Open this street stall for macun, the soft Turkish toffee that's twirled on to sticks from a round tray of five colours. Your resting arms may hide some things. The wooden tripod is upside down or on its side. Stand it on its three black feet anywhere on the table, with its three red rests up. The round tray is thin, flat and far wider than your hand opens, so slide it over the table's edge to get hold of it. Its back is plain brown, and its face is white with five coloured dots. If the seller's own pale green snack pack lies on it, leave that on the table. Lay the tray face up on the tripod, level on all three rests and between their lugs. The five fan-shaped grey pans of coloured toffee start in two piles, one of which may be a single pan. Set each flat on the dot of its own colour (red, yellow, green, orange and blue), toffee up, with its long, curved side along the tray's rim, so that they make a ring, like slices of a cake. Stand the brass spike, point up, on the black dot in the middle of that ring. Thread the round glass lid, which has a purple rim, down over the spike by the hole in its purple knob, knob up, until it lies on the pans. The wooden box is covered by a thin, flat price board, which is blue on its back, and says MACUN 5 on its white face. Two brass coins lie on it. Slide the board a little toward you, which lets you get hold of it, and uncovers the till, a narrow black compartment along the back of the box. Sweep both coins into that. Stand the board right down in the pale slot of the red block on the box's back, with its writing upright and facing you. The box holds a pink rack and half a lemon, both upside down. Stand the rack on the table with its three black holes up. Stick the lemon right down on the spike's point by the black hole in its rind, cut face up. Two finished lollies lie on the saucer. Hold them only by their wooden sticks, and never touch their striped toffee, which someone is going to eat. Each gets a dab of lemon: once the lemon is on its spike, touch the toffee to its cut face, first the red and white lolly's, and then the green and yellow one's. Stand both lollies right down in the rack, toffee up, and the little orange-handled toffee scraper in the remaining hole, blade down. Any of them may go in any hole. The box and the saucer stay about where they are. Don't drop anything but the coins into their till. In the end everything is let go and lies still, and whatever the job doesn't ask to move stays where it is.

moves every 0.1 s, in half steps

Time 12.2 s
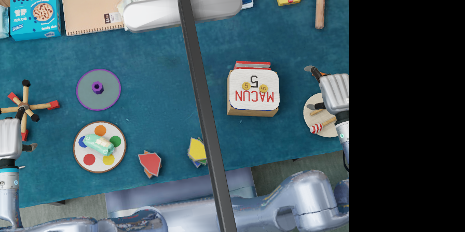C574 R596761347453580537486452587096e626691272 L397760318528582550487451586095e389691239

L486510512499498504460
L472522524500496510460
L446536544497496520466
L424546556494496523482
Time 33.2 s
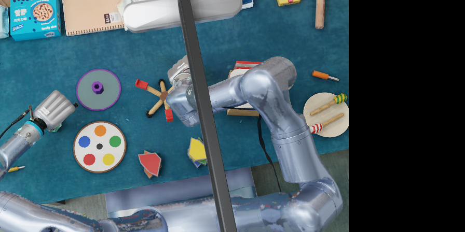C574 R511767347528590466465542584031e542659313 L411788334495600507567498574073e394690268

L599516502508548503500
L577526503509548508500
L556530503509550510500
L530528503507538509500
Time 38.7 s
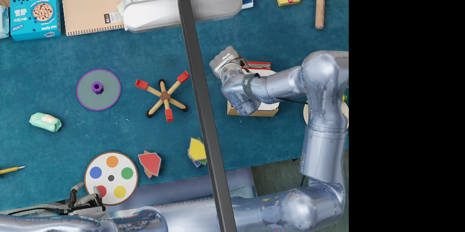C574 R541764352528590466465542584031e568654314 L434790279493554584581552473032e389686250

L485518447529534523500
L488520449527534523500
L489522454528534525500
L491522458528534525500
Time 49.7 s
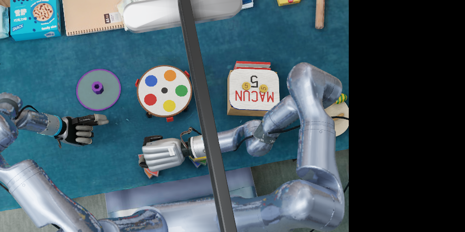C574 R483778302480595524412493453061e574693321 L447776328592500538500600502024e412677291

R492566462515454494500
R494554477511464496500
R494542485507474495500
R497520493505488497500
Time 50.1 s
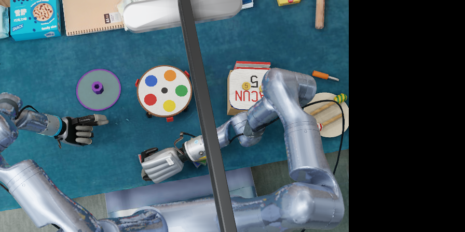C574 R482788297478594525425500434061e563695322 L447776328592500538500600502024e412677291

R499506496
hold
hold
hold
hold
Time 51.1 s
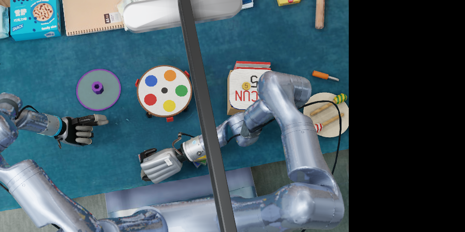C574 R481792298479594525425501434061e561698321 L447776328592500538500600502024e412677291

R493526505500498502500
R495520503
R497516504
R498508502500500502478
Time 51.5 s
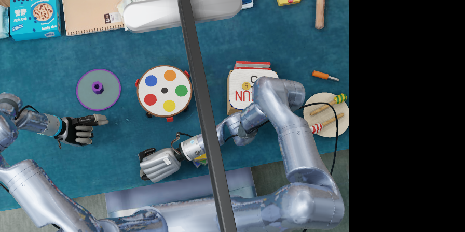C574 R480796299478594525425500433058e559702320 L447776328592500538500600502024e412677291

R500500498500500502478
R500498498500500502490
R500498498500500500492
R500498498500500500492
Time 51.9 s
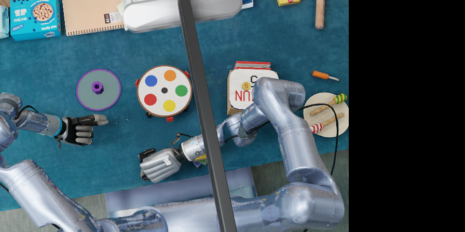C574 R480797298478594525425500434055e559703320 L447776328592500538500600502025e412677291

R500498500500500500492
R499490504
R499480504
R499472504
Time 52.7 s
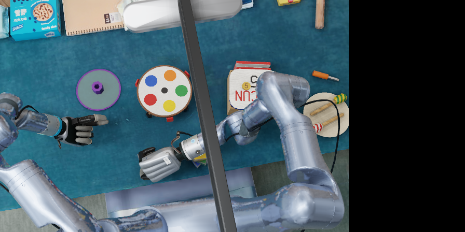C574 R480791299478594525425500434055e560698321 L447776328592500538500600502025e412677291

hold
hold
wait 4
R495480503498502502490
R490462509497506504490
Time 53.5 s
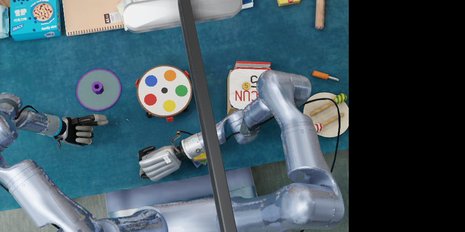C574 R480788299477594525425499434055e561695322 L447776328592500538500600502025e412677291

R487436542497510504490
R488420571496512501490
R491416604502512502490
R495424615504508501490
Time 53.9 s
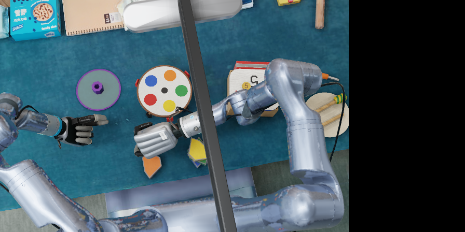C574 R478773315479595523419497441055e562682322 L447776328592500538500600502025e412677291

R503442618506506499490
R503452614508504499490
R505470594506502499490
R503478580
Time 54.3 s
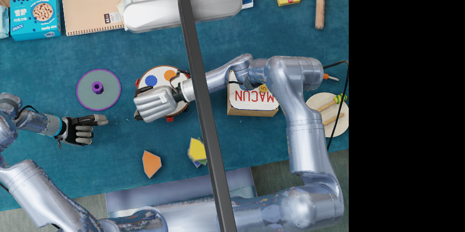C574 R479765337482594527417500445055e560677322 L447776328592500538500600502025e412677291

R504500549504500501490
R503518531
R502530511
R502532502
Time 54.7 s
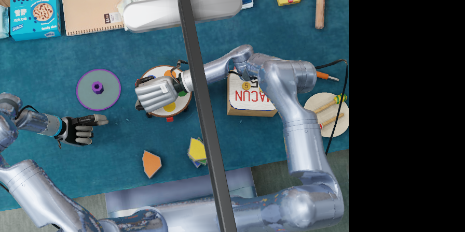C574 R479768344481594529416501445055e558682322 L447776328592500538500600502025e412677291

R501528496
R500524498
R500520498
R500518498
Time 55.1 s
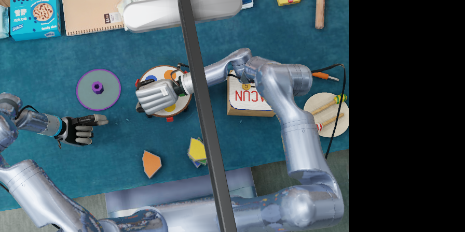C574 R479772344481594529417500445055e558686322 L447776328592500538500600502025e412677291

R500510498
R500502498
hold
hold
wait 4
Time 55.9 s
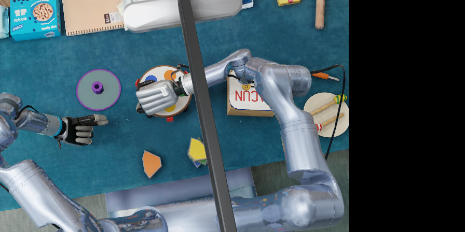C574 R479773343481594529417500445055e558687322 L447776328592500538500600502025e412677291

R500502498500500500520
R500502498500500500520
R500500500500500500509
hold
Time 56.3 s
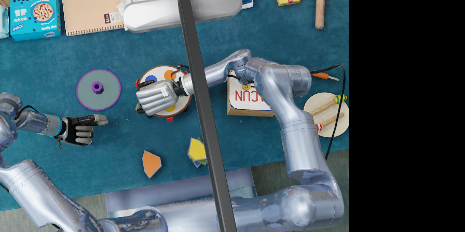C574 R479773343481594529417500445063e558686322 L447776328592500538500600502025e412677291

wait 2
R503488496
R505476493
R506458489498504498500
R505448483494506497500
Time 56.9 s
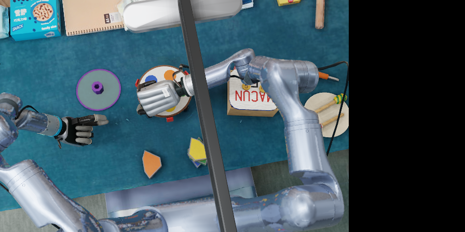C574 R481767340482595527416500445063e559680322 L447776328592500538500600502025e412677291

R500464453481514491500
R498488425470522485500
R496522404470524485500
R496546402472524487500
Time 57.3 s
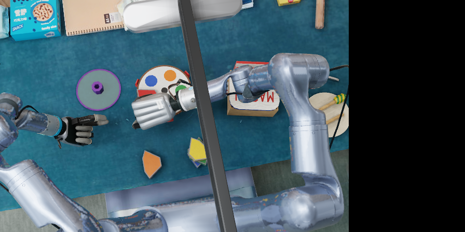C574 R480767325493599511409498458063e560672321 L447776328592500538500600502025e412677291

R498568400468524487500
R498578402470524487500
R500588413472526487500
R503594423469526489500
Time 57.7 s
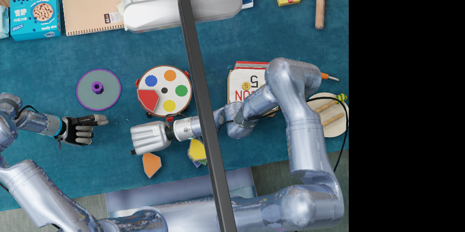C574 R479783307501600492403499475063e561685322 L447776328592500538500600502025e412677291

R503578446477520492500
R502558466485514493500
R500530486492508497500
R501510494
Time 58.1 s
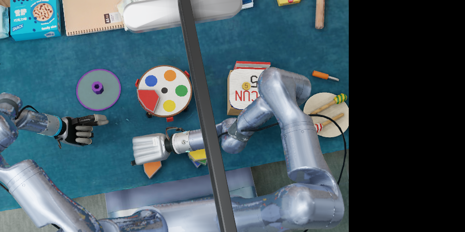C574 R479793301503599483401500483063e560695322 L447776328592500538500600502025e412677291

hold
hold
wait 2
R501514496498500498500
R501526492
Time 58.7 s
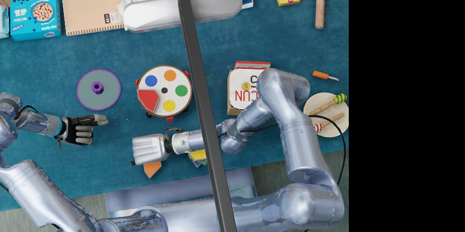C574 R479794301503598483401500483063e560697321 L447776328592500538500600502025e412677291

R503532492
R503530492
R501524496
R501520496
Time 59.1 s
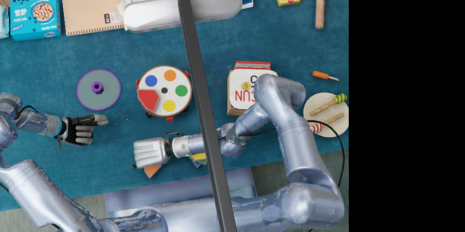C574 R479800299504598482401501483063e559701320 L447776328592500538500600502025e412677291

R500510498500500500476
R500502500500500500476
R500500502500500500489
R500500502500500500492
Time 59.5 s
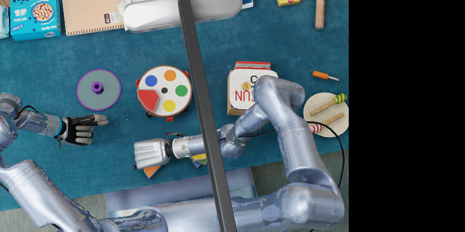C574 R480801299504598482401501483055e559702320 L447776328592500538500600502025e412677291

R500500502500500500492
R500500502500500500492
R500490502
R500482502
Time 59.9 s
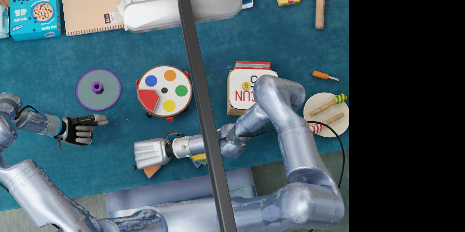C574 R480800299504598482401501483055e559701320 L447776328592500538500600502025e412677291

R500472502
R500470502
R500482502
R500494502
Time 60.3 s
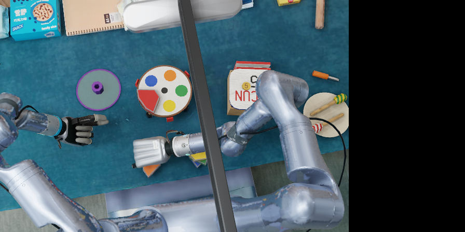C574 R479795299504598482401501483055e560698321 L447776328592500538500600502025e412677291

hold
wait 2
R499486506502504502490
R496472510501510504490
R491444519503524507490
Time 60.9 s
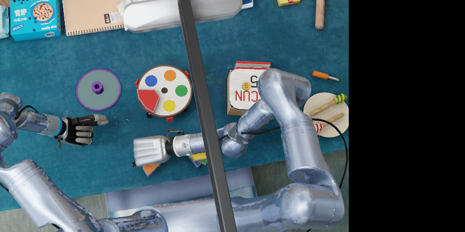C574 R480793300502599483401500486055e561697321 L447776328592500538500600502025e412677291

R489422529505534509490
R491412539498542510490
R496412550500546510490
R500420561501548506490
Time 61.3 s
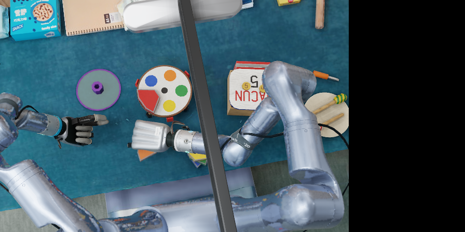C574 R478776307492599487401494513055e561689322 L447776328592500538500600502025e412677291

R506428564497548504490
R510438573500550502490
R510444573500550500490
R514454573498550500490
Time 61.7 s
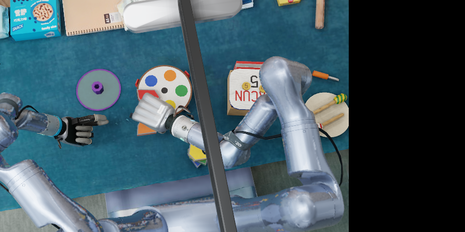C574 R481763323487599489414494551055e556681322 L447776328592500538500600502025e412677291

R516460576498550500490
R518472574496552497490
R518474576499552496490
R520482572499552496490
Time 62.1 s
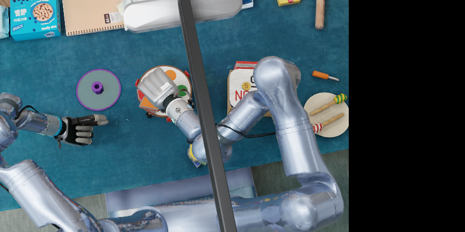C574 R485757339486599493438497579055e549676320 L447776328592500538500600502025e412677291

R521488570498552498490
R522498564498552498490
R522502562498552498490
R521510556498554498490
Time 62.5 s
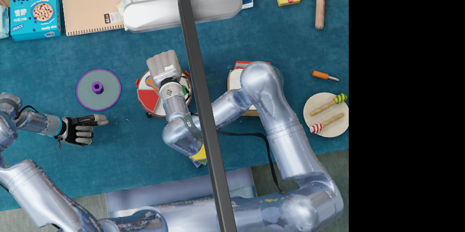C574 R490757353486599497472499596055e541678318 L447776328592500538500600502025e412677291

R522512552498554498490
R521520542498554500490
R520524540499554504490
R516530527499552504490
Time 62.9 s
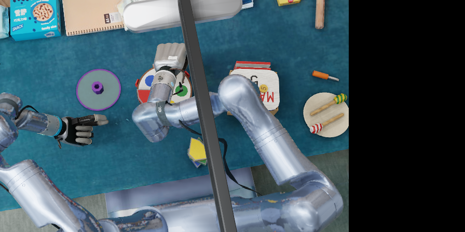C574 R494761362484599501511500599055e531685314 L447776328592500538500600502025e412677291

R515530519499550506490
R511530508499536506490
R508528503499522504490
R502528500500510502490
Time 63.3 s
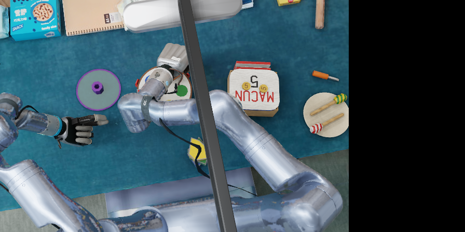C574 R497767364482598505533502594055e524693309 L447776328592500538500600502025e412677291

R498530500
R498526500
R500522502
R499518504
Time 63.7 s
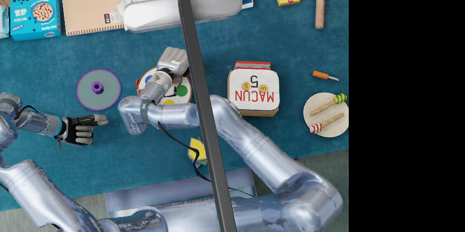C574 R496772364481598504534502594055e523696307 L447776328592500538500600502025e412677291

R500514502
R500508502
hold
hold
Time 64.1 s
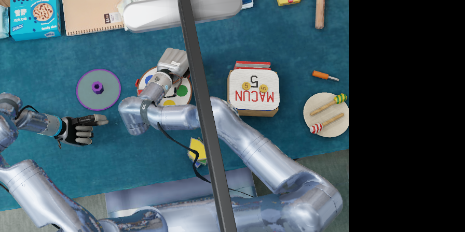C574 R496773364482598505534502594055e523697307 L447776328592500538500600502025e412677291

hold
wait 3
R500500500500500500520
R500500500500500500520
R500500500500500500510
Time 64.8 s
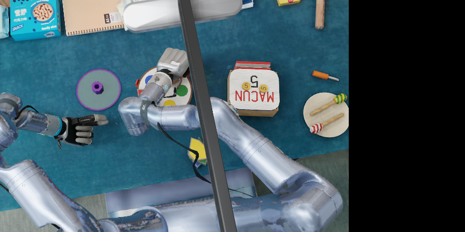C574 R496773364482598505534502594063e523697307 L447776328592500538500600502025e412677291

hold
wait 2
R504486499
R506474499
R510460500502496498500
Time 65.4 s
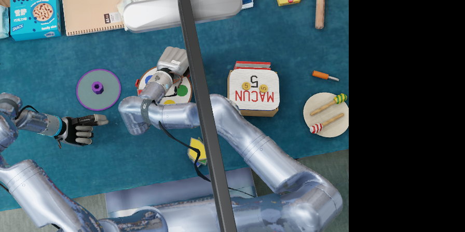C574 R497770364482598505533502595063e525695308 L447776328592500538500600502025e412677291

R511454498502492498500
R508468499507474495500
R506484501512456492500
R509494493512448488500
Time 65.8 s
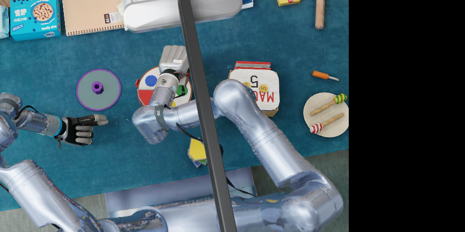C574 R497765363484599506510495599063e533690314 L447776328592500538500600502026e412677291

R507492493512446490500
R504494487510446489500
R507494485510446491500
R508496477508444491500
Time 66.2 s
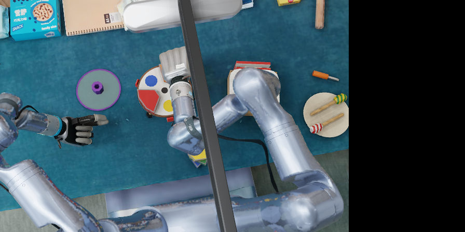C574 R498764360488599508470489595063e544685319 L447776328592500538500600502026e412677291

R511496471508444491500
R510498463507446493500
R515500460505446495500
R516504452505446495500
